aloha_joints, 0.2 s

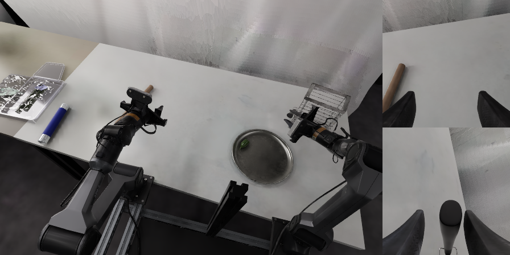R joints -12 110 -51 -74 -55 -23, 441 -231 136, 69 63 -36, 57 -16 81, 38. L joints 10 32 -25 -15 26 23, 232 289 254, 89 -2 -46, -9 -99 -12, 58. Camera -183 20 833, 53 16 -83, 30 -95 1
[0.167, 0.558, -0.443, -0.265, 0.452, 0.399, 0.59, -0.218, 1.917, -0.886, -1.292, -0.955, -0.393, 0.39]

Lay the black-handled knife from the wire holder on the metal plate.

[0.167, 0.558, -0.443, -0.265, 0.452, 0.399, 0.58, -0.205, 1.911, -0.897, -1.282, -0.931, -0.393, 0.00]
